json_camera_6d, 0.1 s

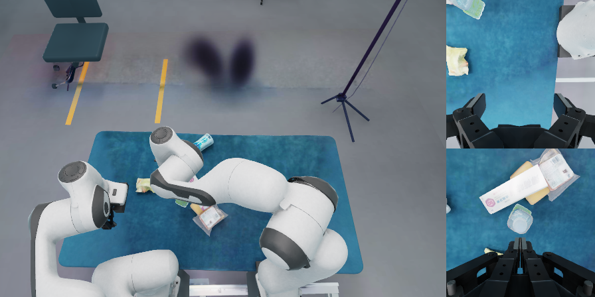R -189 124 1088, -1 50 86, 6 86 -50, 1. L -382 226 961, -1 51 86, 1 86 -51, 85. Camera 1265, 1 -50 -87
{"right": {"position": [-0.189, 0.124, 1.088], "rotation": [0.998, -0.045, 0.042, 0.060, 0.863, -0.502], "gripper": 0.001}, "left": {"position": [-0.382, 0.226, 0.961], "rotation": [1.000, -0.003, 0.009, 0.007, 0.858, -0.514], "gripper": 0.085}}

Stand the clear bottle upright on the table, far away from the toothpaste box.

{"right": {"position": [-0.189, 0.130, 1.100], "rotation": [0.998, -0.045, 0.042, 0.060, 0.867, -0.494], "gripper": 0.041}, "left": {"position": [-0.382, 0.226, 0.961], "rotation": [1.000, -0.003, 0.010, 0.008, 0.857, -0.515], "gripper": 0.085}}
